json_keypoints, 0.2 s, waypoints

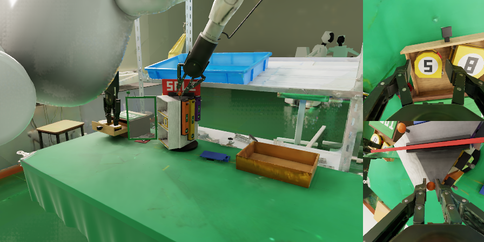R 400 -32 254, 4 51 -86, 38 -80 -46, 16. L 346 302 92, -8 -3 -100, 27 96 -5, 60. Camera -435 -534 422, 82 49 -28, 51 -86 0
{"right": {"points": [395.1, -94.2, 356.3, 393.2, -18.1, 261.8, 407.0, -46.9, 245.2]}, "left": {"points": [355.3, 305.1, 211.3, 356.5, 340.4, 89.7, 334.8, 263.0, 93.7]}}

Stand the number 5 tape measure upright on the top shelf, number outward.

{"right": {"points": [395.0, -94.3, 356.3, 393.4, -18.7, 261.6, 406.7, -46.6, 245.4]}, "left": {"points": [355.5, 306.7, 205.3, 356.7, 342.7, 83.8, 334.8, 264.3, 87.7]}}
